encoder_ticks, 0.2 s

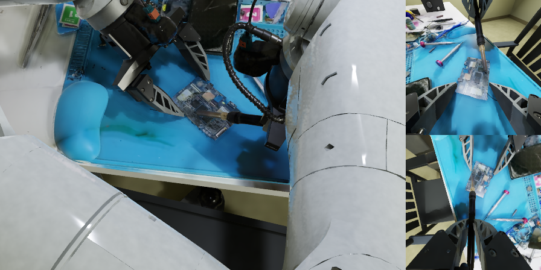R joints -157 -23 142 -111 -1 10 74, 229 -444 82, 3 16 -99, 98 -21 0, 12. L joints 44 -102 -12 -51 -9 19 -50, 285 -315 11, -26 -66 -70, -93 36 -1, 64. Camera -85 -411 711, 40 8 -91, 20 -98 0
257,1791,3667,788,2041,2166,2888,12,2543,883,1915,1468,1950,2261,1476,64

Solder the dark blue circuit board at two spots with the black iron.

258,1783,3668,789,2045,2155,2887,0,2543,882,1915,1468,1950,2261,1476,79
